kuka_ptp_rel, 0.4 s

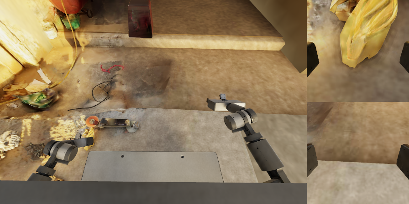R joints 111 -91 73 76 -10 -52 -158, 614 -387 223, 72 0 -70, 0 -100 0, 86. L joints -67 -93 103 -105 17 64 -25, 392 423 77, 35 7 -93, 19 -98 0, 86. Torso joints 61. Base. Camera 150 -2 895, 56 0 -83, 1 -100 0

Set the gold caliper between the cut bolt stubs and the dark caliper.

L: PTP_REL {A1 -10.01, A2 1.71, A3 -0.96, A4 14.13, A5 -8.56, A6 5.81, A7 1.15}
SET_base({forward 0.2, left -0.1, turn_left -0.06})
